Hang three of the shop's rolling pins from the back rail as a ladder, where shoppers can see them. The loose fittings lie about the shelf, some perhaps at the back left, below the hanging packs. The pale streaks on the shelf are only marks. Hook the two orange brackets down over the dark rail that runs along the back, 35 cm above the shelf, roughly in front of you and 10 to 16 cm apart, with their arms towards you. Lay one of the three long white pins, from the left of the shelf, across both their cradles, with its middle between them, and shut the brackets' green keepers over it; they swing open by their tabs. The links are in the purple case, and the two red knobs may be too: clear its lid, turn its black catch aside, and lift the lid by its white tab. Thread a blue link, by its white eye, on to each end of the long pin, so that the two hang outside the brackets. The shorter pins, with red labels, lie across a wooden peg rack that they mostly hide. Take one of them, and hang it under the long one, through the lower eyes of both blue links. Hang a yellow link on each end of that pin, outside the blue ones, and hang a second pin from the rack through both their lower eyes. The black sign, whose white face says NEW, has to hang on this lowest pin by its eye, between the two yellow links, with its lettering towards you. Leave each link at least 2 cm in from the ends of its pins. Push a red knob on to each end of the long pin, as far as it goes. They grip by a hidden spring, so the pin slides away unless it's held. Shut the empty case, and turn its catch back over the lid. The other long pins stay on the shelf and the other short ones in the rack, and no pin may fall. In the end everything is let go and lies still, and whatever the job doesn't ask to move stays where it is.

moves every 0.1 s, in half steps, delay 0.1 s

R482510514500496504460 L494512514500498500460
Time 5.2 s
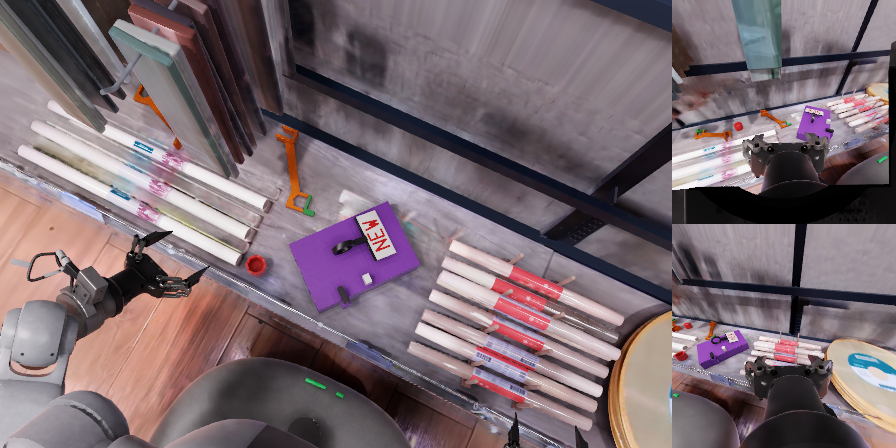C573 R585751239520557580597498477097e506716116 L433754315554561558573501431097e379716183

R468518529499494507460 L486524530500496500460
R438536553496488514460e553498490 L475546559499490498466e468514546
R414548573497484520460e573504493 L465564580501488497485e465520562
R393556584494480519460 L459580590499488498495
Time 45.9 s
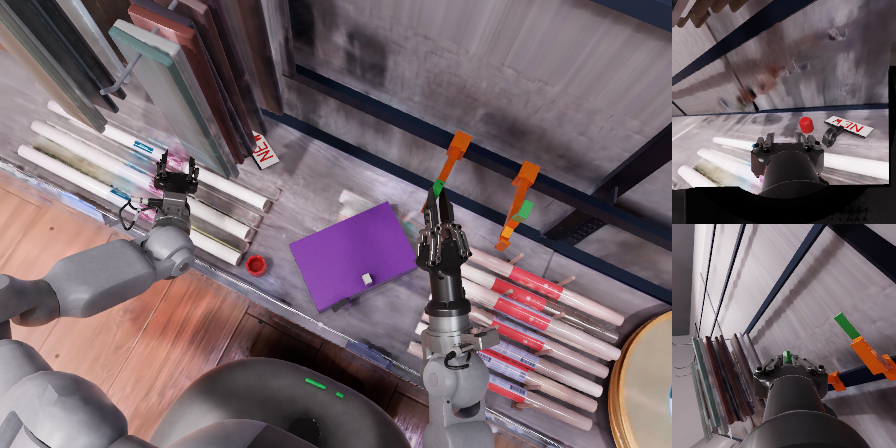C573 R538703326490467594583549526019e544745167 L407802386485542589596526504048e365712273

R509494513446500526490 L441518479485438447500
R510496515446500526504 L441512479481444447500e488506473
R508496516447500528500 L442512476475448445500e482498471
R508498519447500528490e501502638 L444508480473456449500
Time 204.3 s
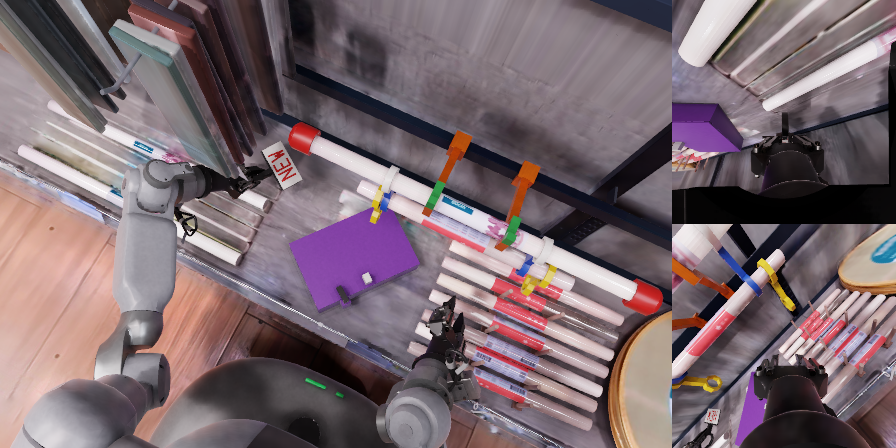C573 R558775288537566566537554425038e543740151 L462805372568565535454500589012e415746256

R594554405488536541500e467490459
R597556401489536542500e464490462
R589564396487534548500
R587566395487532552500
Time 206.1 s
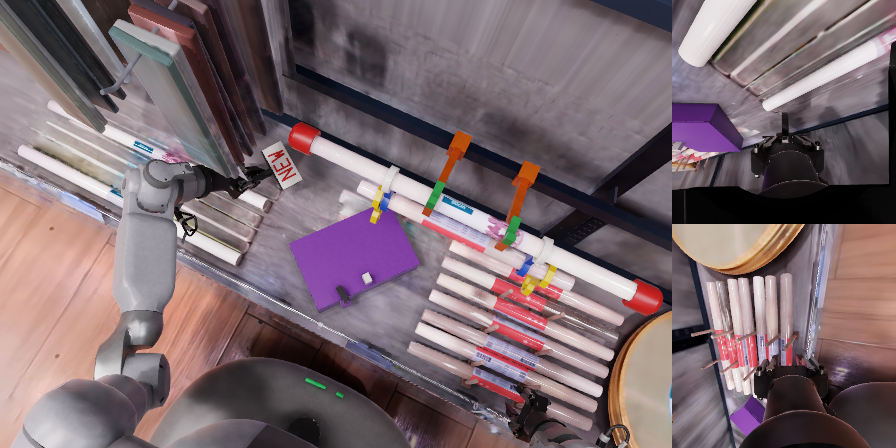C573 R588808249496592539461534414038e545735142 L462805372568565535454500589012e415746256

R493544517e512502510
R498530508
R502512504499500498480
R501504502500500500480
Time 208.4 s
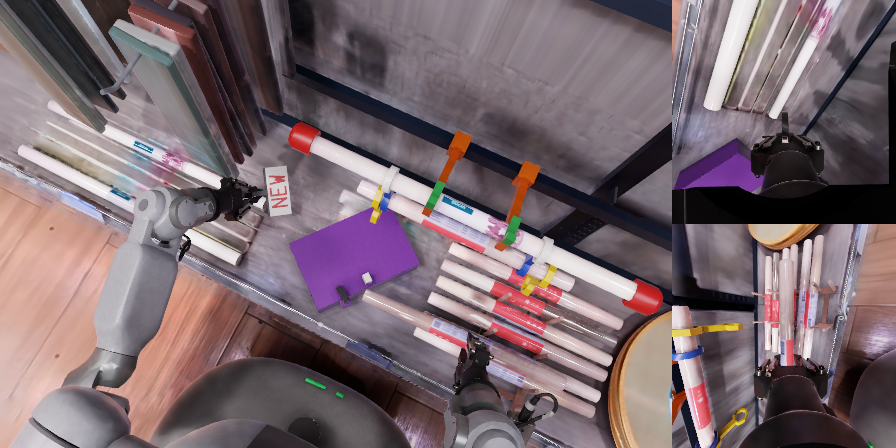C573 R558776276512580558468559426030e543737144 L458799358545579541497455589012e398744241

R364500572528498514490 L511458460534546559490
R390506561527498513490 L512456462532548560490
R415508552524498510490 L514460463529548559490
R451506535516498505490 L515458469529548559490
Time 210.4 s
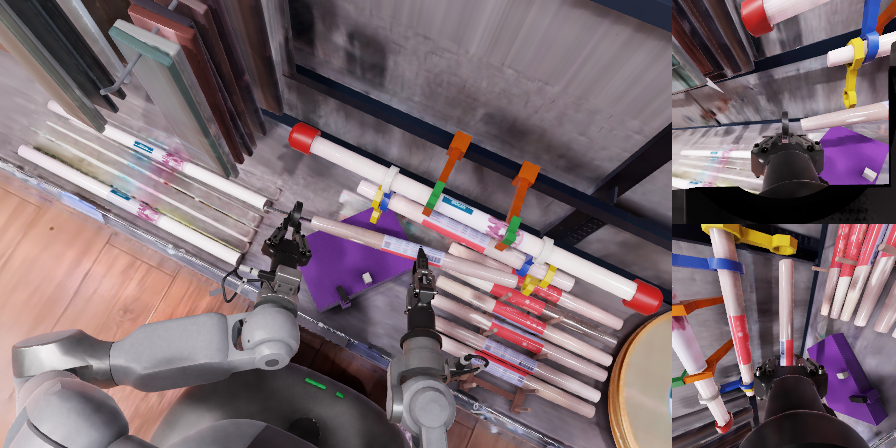C573 R539764314508537592488592464030e538743154 L478772338508550586593527476012e383735258

R503496501
hold
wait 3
L510502497500502500490
L520502494497504499490
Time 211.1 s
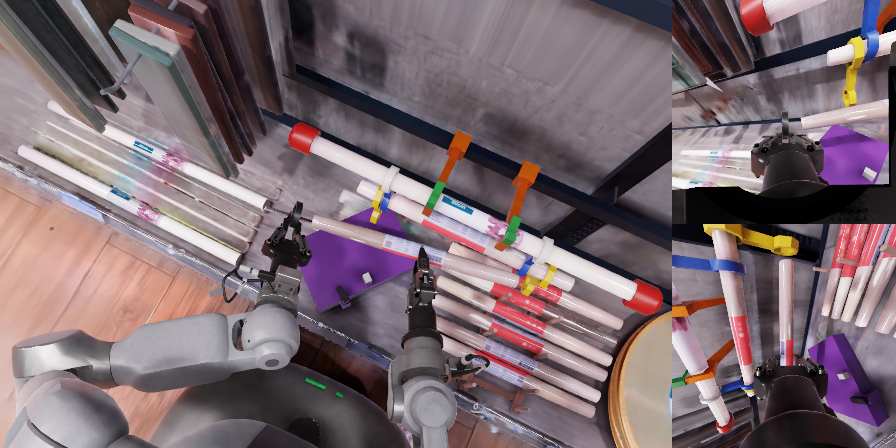C573 R539764315508537593488593464030e538743154 L478773338508550586593527476012e383735258

L523502492
L521500493
L521500493e520516482
L523500492e524518481
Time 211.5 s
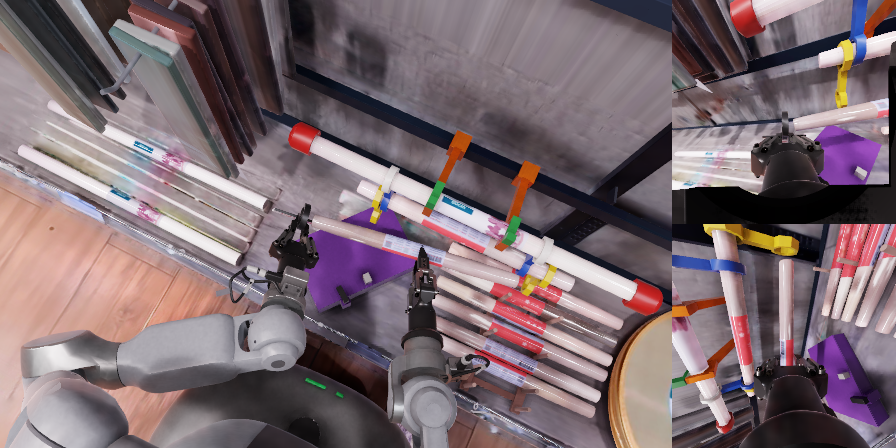C573 R539764315508537593488593464030e538743154 L483773336509551585593526474012e386736257

L512506493
L502510499
L504514498498502492490
L509516495496504484490
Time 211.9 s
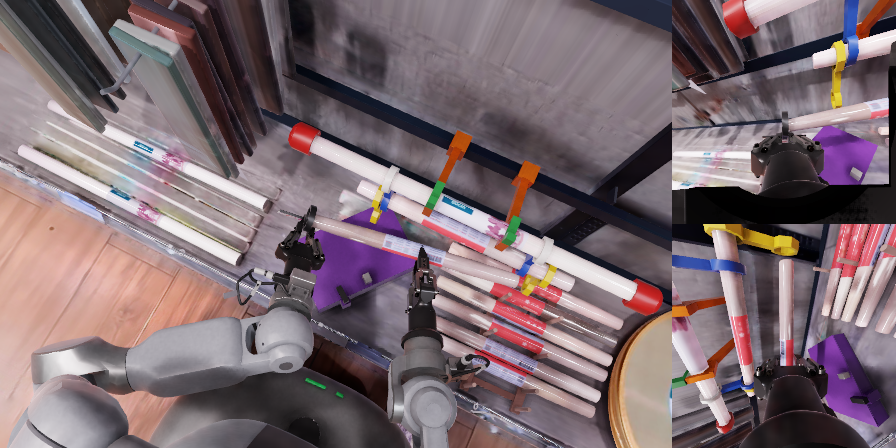C573 R539764315508537593488593464030e538743154 L486774335511551585594523474012e388738255

L511512494493506479490
L518504495490506473490e473490483
L508500498494502485490e485496485
L507498496496502488490
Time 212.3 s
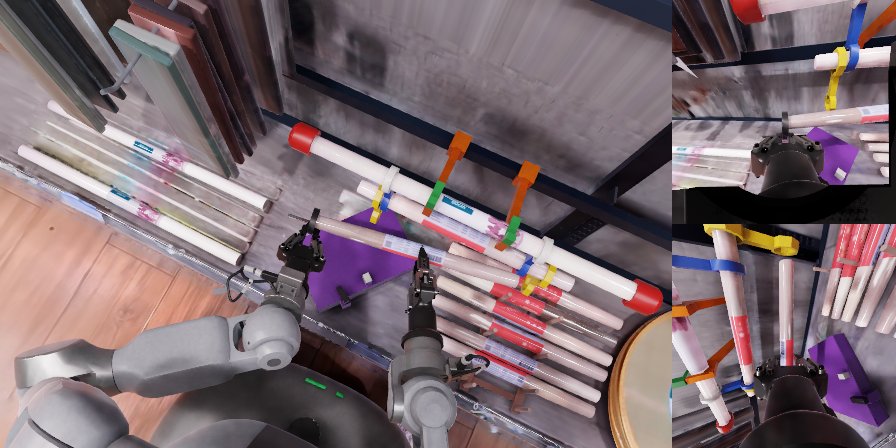C573 R539764315508537593488593464030e538743154 L489776335521553582595509470012e384736253

L513496495496502488490
L510496497497502490490
L512496496497502490490
L504498498
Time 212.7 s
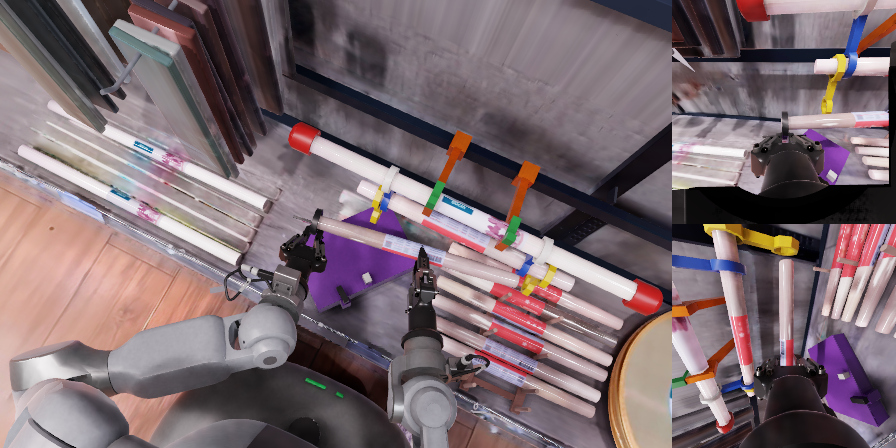C573 R539764315508537593488593464030e538743154 L491776334527553580595500468012e383736253

L504496498
L508496498
L512496496
L507496496
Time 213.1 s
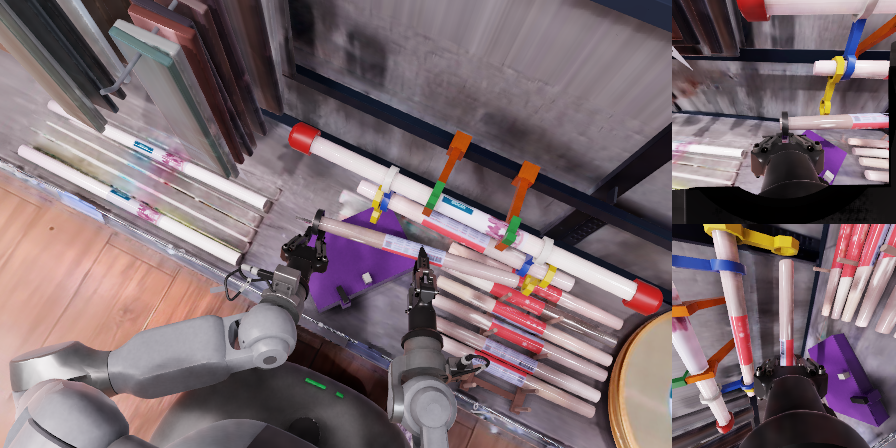C573 R539764315508537593488593464030e538743154 L493775333528553580595499468012e383736252

hold
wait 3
L517500493
L533500489
L550502483
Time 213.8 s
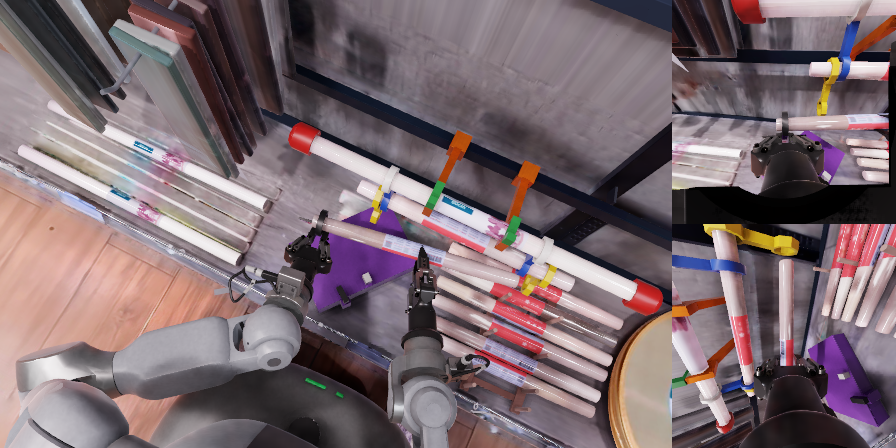C573 R539764315508537593488593464030e538743154 L495775332528553580595499468012e386737252

L552502483
L558502481
L556502482
L557504479e558522481
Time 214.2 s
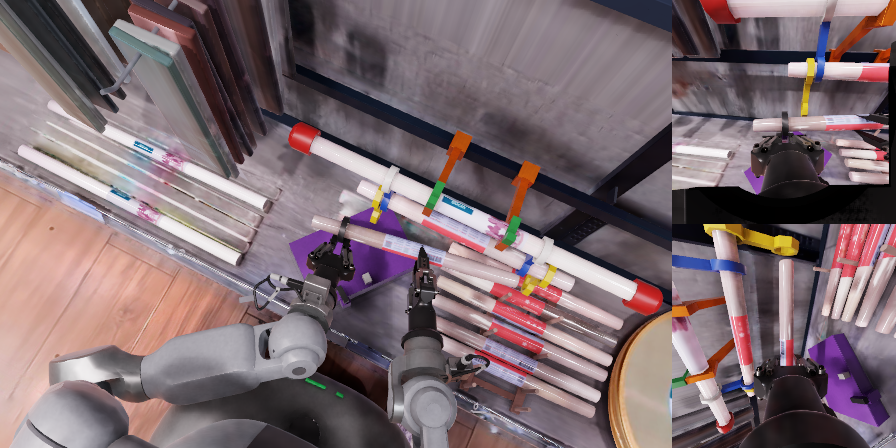C573 R539764315508537593488593464030e538743154 L506775329528553580595499468012e396742251

L557504479e558520481
L547504482
L537502489
L518502495500500500523
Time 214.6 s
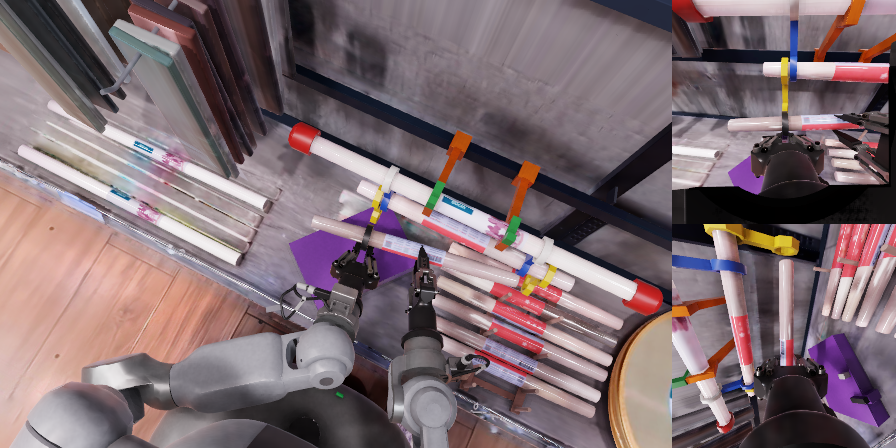C573 R539764315508537593488593464030e538743154 L517775325528553580595499468012e407746249

L506502499500500500523
L498502501500500500519
L498502501500500500505
hold
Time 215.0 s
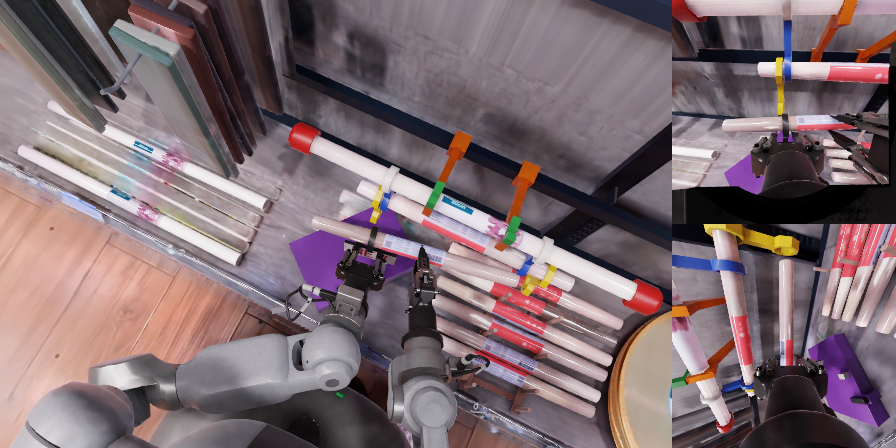C573 R539764315508537593488593464030e538743154 L518775324528553580595498468033e408746249

hold
hold
hold
hold
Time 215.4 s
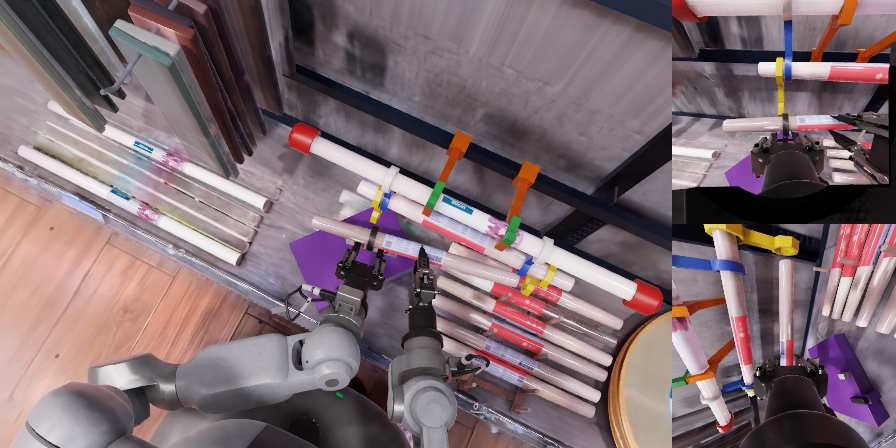C573 R539764315508537593488593464030e538743154 L518775324528553580595499468033e408746249

L495490482
L488478465
Re512498501 L481462440
Re512498501 L475450427
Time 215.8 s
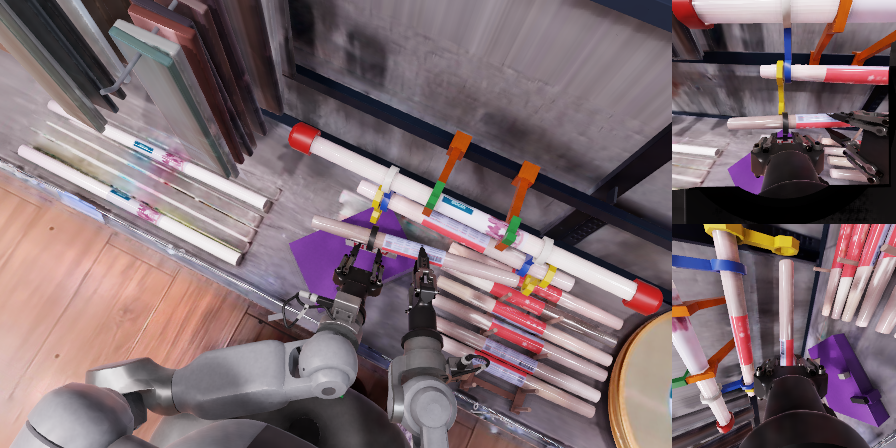C573 R539764315508537593488593464030e538743154 L516772320528553580595499468033e407746247

R506500499 L474458443492504498500
R512500498501496502490 L471472470486504496500
R523500497 L466478496486502496500
R531500495 L472486499486502496500
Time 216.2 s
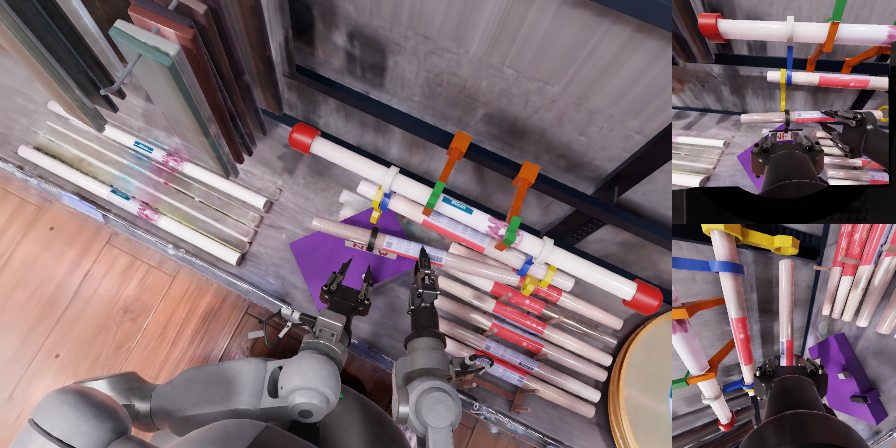C573 R541764314506537593488593464030e541742153 L510766310530559574594495466033e398744242

R527498495 L446482509477504487500
R526500493 L418480512467506481500
R523500492 L385472532475504470500
R523502492 L376476535482502462500
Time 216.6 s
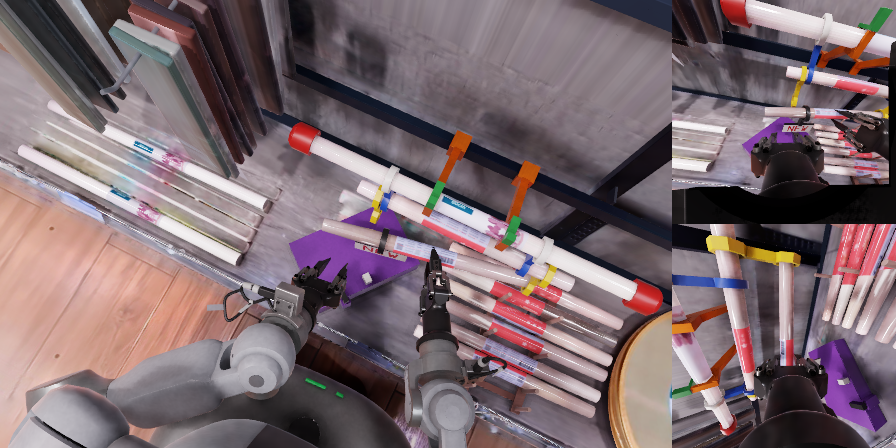C573 R545764313506537593488593464030e543741152 L496763311544568559589473464033e380733240

R514502497 L378488531496502471500e321338480
R508502498 L400490526507502476500e370348469
L435502510508502485500
L454508507508500494500
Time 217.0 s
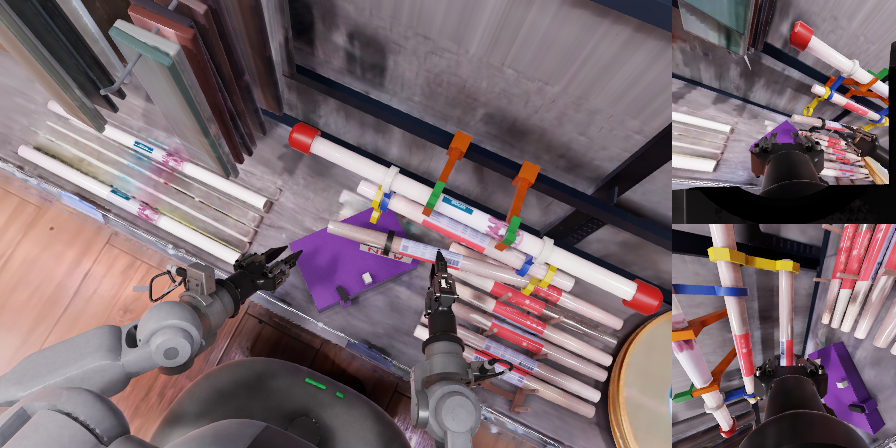C573 R547764313506537593489593464030e544740152 L478761316557558558582457462033e352709236

L462502502515502494500
L458502502521504493500
L456502489537508496500
L453500484553510501500
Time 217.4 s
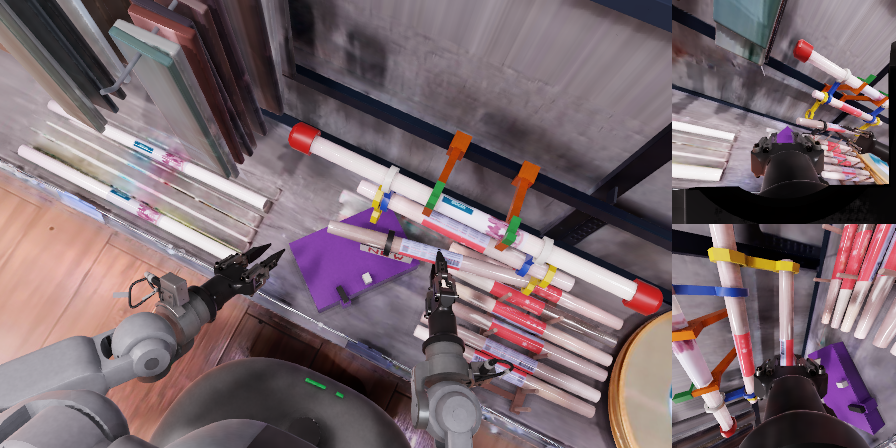C573 R547764313506537593488593464030e544740152 L470759316562544565578459453033e346698230

L467510477540508503500
L478514480527504504500e507504462
L491504491514502501500e507506476
L494510497
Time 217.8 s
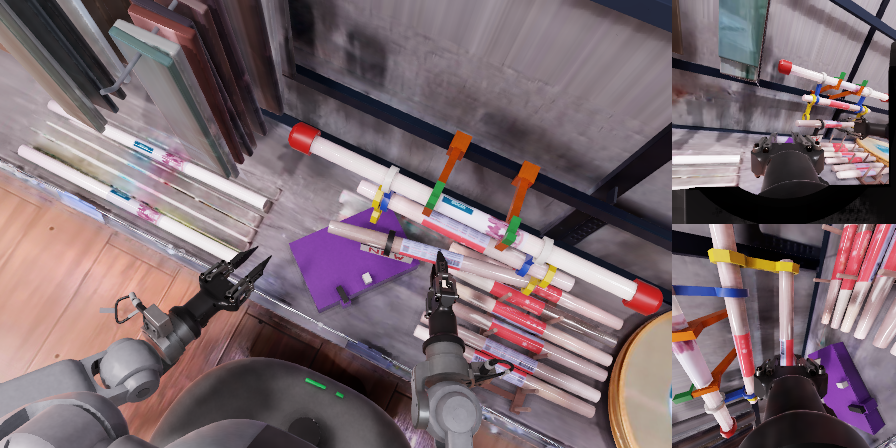C573 R547764313506537593488593464030e544740152 L465759313566526571575475439033e345695223

hold
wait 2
R510500497
R520500494
R531500490
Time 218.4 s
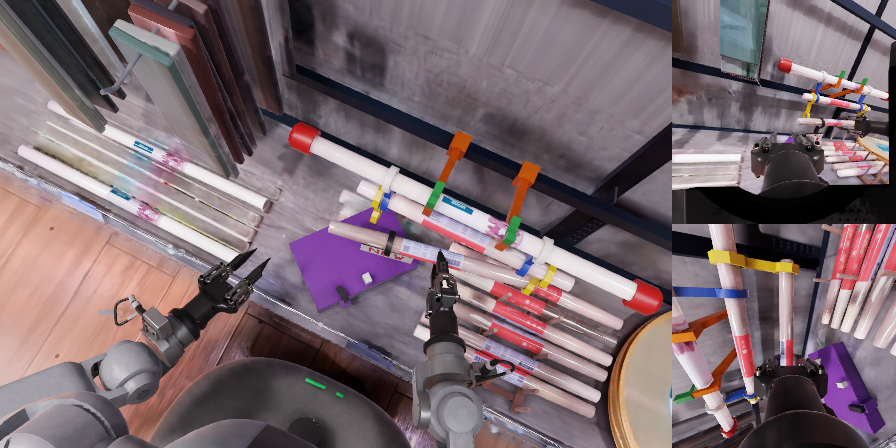C573 R549764312506536593488593464030e545740151 L465759313566526571575475439033e346695222

R533500489
R529500491
R524502494
R518502495
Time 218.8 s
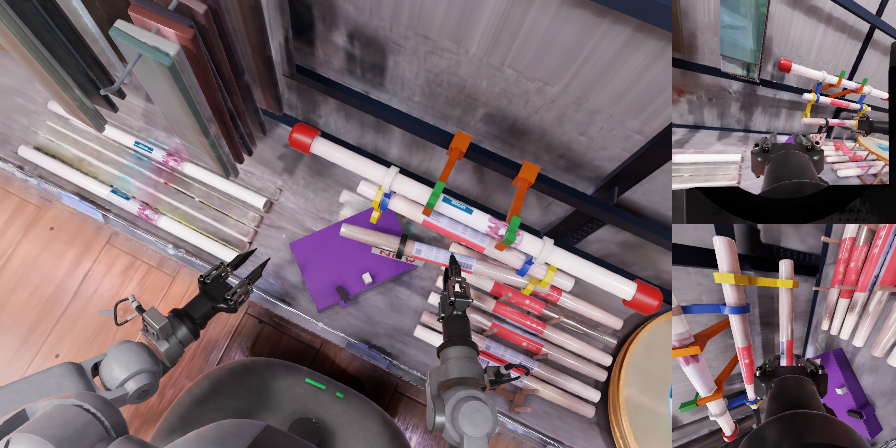C573 R553764311506536593488593464030e547739150 L465759313566526571576475439033e346695222

R516502496
R513500495
R513500495
R513500495
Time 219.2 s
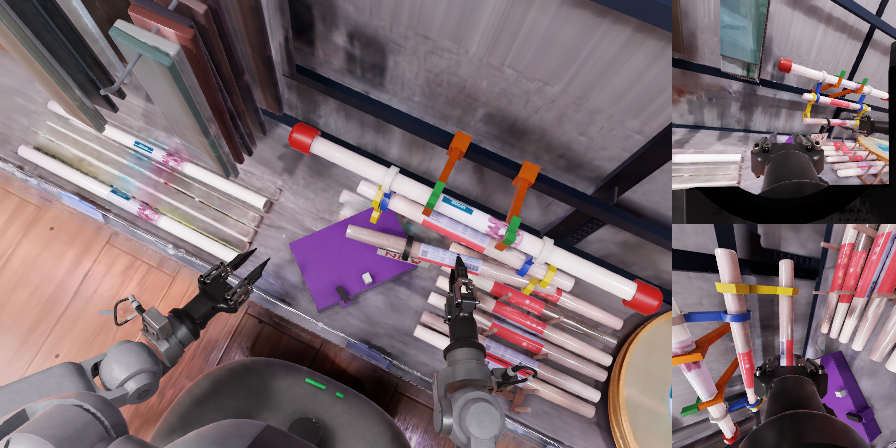C573 R556764310506537593488593464030e548738149 L465759313566526571576475439033e346695222

R514500497
R510502497
R505502497
hold
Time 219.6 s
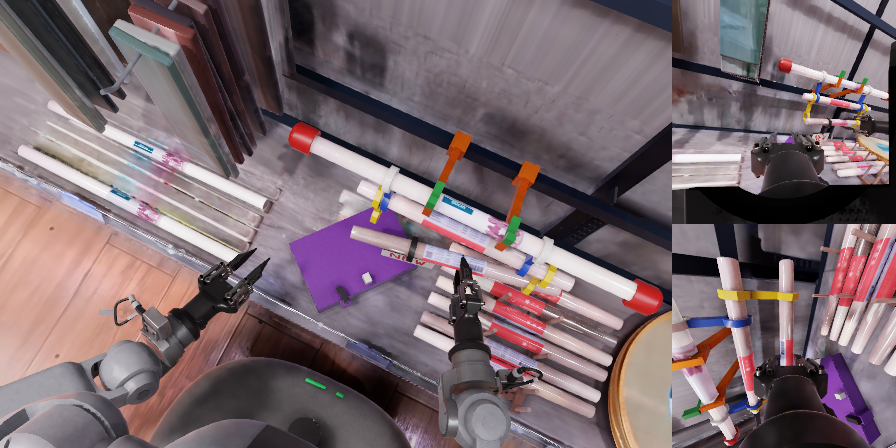C573 R558764309506537593488593464030e549737148 L465759313566526571576475439033e346695222

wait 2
R516500496
R529500491499498498490
R541500487
R539500488
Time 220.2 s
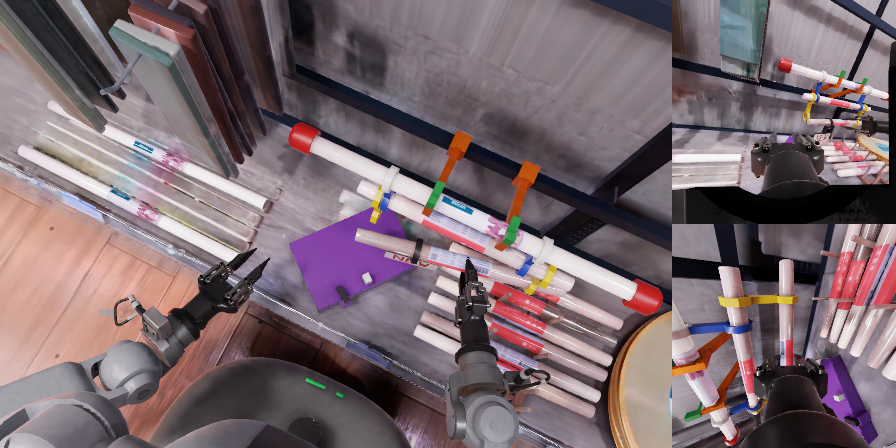C573 R561764308505537593489593464030e550736147 L465759313566526571576475439033e346695222

R534500491
R524502494
R520502499500508500490
R515500503500512500490
